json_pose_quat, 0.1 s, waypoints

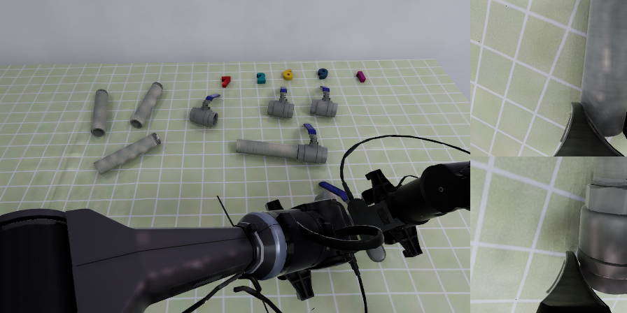R 284 -208 31, 31 11 -94, 90 29 33, 43. L 225 -30 43, 32 8 -95, -90 -28 -33, 32. Camera 32 38 551, 62 0 -78, -2 -100 -2
{"right": {"position": [0.284, -0.208, 0.031], "rotation": [0.094, 0.580, 0.798, 0.138], "gripper": 0.043}, "left": {"position": [0.225, -0.030, 0.043], "rotation": [0.129, -0.794, 0.585, -0.103], "gripper": 0.032}}

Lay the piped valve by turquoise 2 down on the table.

{"right": {"position": [0.332, -0.279, 0.051], "rotation": [0.122, 0.649, 0.737, 0.147], "gripper": 0.030}, "left": {"position": [0.303, -0.112, 0.053], "rotation": [0.113, -0.731, 0.656, -0.149], "gripper": 0.022}}
